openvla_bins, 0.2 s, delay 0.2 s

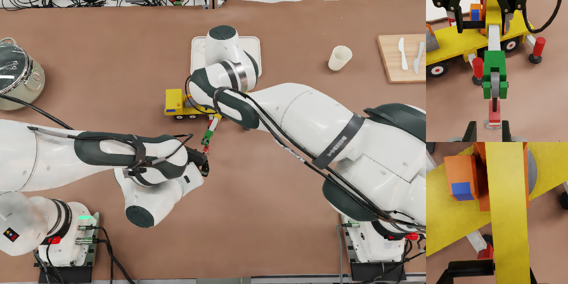R 9 -112 1013, -4 46 89, 90 40 -17, 65. L -49 42 928, 33 -36 87, 91 37 -20, 27. Camera 1033, -1 -35 -94

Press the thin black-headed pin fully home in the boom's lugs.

128 128 128 129 129 128 147 127 128 128 128 128 128 75
